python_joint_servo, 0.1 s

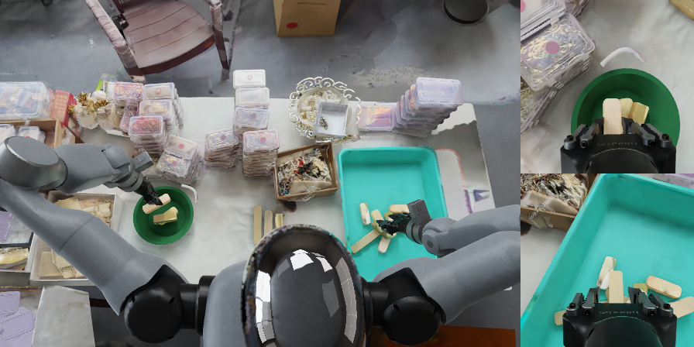R joints -116 -33 7 120 94 14 11, 282 -375 116, 39 17 -91, 38 -92 -1, 44. L joints 132 39 -33 -93 -76 11 29, 348 375 95, -6 -23 -97, -84 -52 17, 27. Camera -19 49 1329, 35 -1 -94, 0 -100 1
right.servo_j([-2.023, -0.582, 0.121, 2.101, 1.637, 0.237, 0.186])
right.gripper.move(0.044)
left.servo_j([2.296, 0.679, -0.577, -1.631, -1.324, 0.201, 0.505])
left.gripper.move(0.027)

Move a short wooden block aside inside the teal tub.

right.servo_j([-2.021, -0.579, 0.104, 2.090, 1.619, 0.254, 0.175])
right.gripper.move(0.045)
left.gripper.move(0.000)
